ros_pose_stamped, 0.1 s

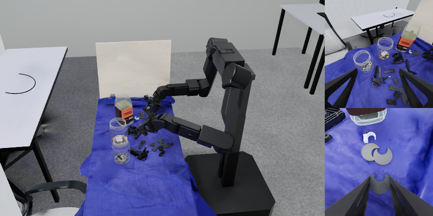R 449 -205 14, 53 19 -83, 34 -94 0, 44. L 513 238 233, 71 -49 -50, -56 -83 0, 99. Camera 528 1575 1260, -8 -82 -56, -100 10 0
right_pose: {position: {x: 0.4489, y: -0.2048, z: 0.0136}, orientation: {x: -0.942, y: -0.162, z: -0.289, w: 0.051}}
right_gripper: {position: 0.0438}
left_pose: {position: {x: 0.5129, y: 0.2383, z: 0.2333}, orientation: {x: 0.828, y: -0.256, z: 0.476, w: 0.148}}
left_gripper: {position: 0.0987}

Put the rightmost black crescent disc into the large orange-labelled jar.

right_pose: {position: {x: 0.4464, y: -0.2043, z: 0.0431}, orientation: {x: -0.940, y: -0.161, z: -0.297, w: 0.050}}
right_gripper: {position: 0.0365}
left_pose: {position: {x: 0.5130, y: 0.2382, z: 0.2335}, orientation: {x: 0.828, y: -0.256, z: 0.476, w: 0.148}}
left_gripper: {position: 0.0999}
